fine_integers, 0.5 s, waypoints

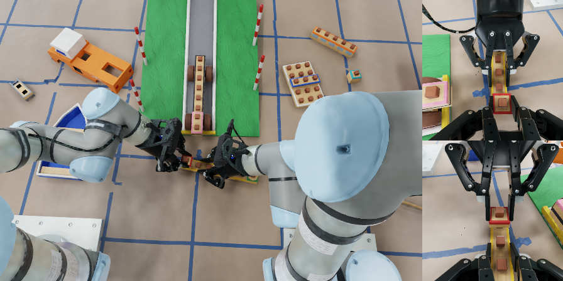R 286 -18 18, 11 70 -70, 99 -16 -1, 32. L 292 32 49, -9 -56 -82, -99 17 0, 31. Camera -4 -44 900, 39 1 -92, 5 -100 1
28621,-1793,1816,-19179,-16217,-7955,3173,29219,3209,4911,16940,-20073,5342,3093

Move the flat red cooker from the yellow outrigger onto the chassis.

28714,-1940,1872,-19212,-16297,-8002,5203,29367,3180,6798,16880,-20115,5327,2
